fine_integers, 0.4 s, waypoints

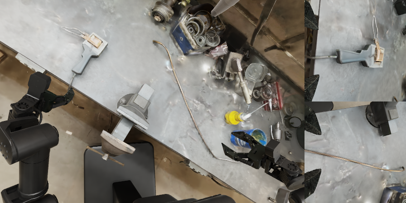R 230 -346 209, 46 34 -82, 59 -81 0, 69. L 492 343 89, 60 -33 -73, -47 -88 1, 85. Camera 311 219 905, 12 -31 -94, -4 -95 30
23000,-34603,20864,-26928,-8732,-8454,6887,49234,34285,8882,26775,-6633,10602,8528

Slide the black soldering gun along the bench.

22999,-34588,20868,-26942,-8727,-8452,6998,54133,30572,8171,26981,-7342,9893,8482
